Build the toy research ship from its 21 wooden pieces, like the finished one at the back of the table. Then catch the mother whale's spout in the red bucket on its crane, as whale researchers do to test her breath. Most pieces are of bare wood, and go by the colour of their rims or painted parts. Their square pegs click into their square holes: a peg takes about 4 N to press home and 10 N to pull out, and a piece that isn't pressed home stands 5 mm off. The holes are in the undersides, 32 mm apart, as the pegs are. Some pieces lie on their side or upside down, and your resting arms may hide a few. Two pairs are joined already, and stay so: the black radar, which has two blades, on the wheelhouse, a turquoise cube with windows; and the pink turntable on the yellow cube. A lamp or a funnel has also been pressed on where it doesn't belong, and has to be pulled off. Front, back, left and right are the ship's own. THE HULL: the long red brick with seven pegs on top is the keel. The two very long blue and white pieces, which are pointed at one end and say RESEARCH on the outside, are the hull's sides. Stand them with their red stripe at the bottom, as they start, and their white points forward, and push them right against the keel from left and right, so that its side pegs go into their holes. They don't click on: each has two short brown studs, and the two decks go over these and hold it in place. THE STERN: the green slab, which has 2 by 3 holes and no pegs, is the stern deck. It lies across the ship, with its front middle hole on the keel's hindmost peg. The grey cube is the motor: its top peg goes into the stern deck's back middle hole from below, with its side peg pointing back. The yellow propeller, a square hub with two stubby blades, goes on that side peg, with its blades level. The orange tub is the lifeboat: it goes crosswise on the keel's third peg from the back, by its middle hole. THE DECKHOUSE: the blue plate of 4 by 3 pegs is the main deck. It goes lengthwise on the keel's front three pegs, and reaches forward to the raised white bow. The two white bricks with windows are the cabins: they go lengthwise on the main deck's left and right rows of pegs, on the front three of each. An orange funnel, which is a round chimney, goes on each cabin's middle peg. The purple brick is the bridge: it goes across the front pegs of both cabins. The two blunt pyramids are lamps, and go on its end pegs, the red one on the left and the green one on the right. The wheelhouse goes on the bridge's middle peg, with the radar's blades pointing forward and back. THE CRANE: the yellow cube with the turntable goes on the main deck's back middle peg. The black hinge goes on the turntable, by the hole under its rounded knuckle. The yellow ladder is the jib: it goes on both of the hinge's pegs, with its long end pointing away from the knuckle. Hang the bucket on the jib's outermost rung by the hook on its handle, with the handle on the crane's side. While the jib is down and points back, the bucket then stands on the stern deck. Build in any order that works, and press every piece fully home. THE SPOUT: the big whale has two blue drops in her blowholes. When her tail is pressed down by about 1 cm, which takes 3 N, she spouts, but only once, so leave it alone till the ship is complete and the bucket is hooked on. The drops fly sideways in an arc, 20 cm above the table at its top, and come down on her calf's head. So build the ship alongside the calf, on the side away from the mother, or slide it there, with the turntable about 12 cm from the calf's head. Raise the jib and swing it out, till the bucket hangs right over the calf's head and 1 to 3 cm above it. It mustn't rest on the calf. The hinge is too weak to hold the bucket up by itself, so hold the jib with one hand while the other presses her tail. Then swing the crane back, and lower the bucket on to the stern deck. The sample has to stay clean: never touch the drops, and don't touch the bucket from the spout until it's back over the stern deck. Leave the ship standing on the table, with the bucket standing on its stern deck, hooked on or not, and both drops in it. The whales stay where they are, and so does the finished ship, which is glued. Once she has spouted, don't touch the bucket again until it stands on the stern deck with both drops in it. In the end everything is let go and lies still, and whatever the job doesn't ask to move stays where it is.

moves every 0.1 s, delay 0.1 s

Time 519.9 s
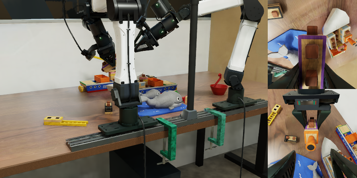C514 R502526543418557511491469595054 L481541545536588531494470595031

L501498502
hold
hold
hold
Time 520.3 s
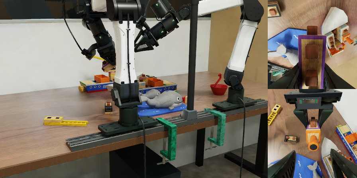C514 R502526543418557511491469595054 L481541546537588531493470595031

hold
R497502501
R493503501
R491506501
R490505502
R490503502
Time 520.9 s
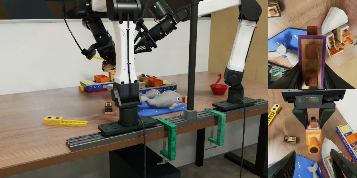C514 R500528543419557511491469595054 L481541546537588531493470595031

R489502502
R489500502
R489499502
R489497502
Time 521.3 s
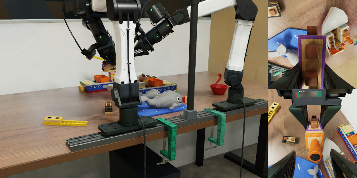C514 R497533544419558511491470595054 L481541546537588531493470595031

R488495502
R489494502
R489494502
R491493502
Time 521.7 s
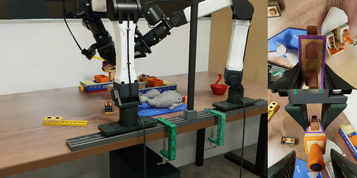C514 R495534544420558511491470595054 L481541546537588531493469595031

R490493502
R490493502
R490493502
R493492502
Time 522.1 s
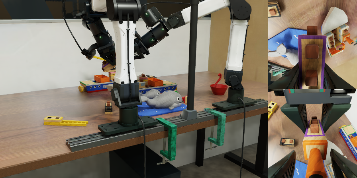C514 R493536545420558511491470595054 L481541546537588531493469595031

R495490501
R495488501
R495488501
R497491501
